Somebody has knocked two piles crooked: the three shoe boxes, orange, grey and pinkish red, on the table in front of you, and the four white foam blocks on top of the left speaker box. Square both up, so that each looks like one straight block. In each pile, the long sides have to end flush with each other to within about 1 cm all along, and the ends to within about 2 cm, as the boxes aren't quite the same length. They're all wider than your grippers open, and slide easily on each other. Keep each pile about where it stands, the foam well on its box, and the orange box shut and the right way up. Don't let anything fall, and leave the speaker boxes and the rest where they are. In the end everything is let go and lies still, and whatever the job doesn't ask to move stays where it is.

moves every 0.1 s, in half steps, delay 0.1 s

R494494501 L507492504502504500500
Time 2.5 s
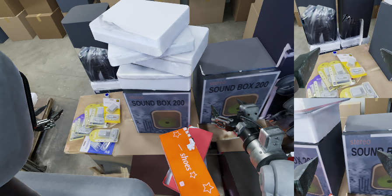C549 R542636352484524596599499517089e537649197 L380640371536527589593499463088e349648219

R486486503502498500500 L515486511502508500500
R469466507506494501500e536476496 L530470524505518497500e441474538
R458454512507490503500e549468499 L544456531507526496500e421464556
R447454510506488499500 L546454539507528496500
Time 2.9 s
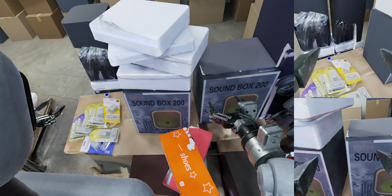C549 R538630354481521596598500520089e540648198 L386634375547523585588500452088e341645226

R447448512508490500500 L551448542509530494500
R442440514509488502500e551478517 L551444544509532494500e429462593
R444438513509488502500e564464518 L551444544509532494500e428448597
R443446511508488498500 L549448544507532494500
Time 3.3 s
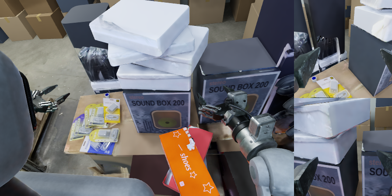C549 R526618357473515595596500528089e550644203 L399620383569514571572499430088e327637247

R444446513508490500500 L550448546506532492500
R442442514509488502500e558472536 L548446548506530492500
R442440514509488502500e568456536 L550448546506530492500
R442450514506488501500 L550446546506530492500
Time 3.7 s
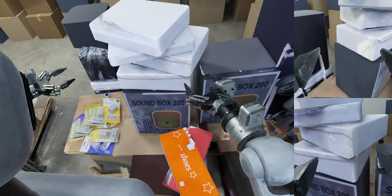C549 R516607360466509594594500534089e561639210 L411608391584506553553500415088e322630270

R440446514509488502500 L550444548506530490500
R440442516511490502500e562456553 L550440548506532490500
R440442516509490502500e570438554 L553442549504532489500
R436452515506488501500 L551438552504530489500
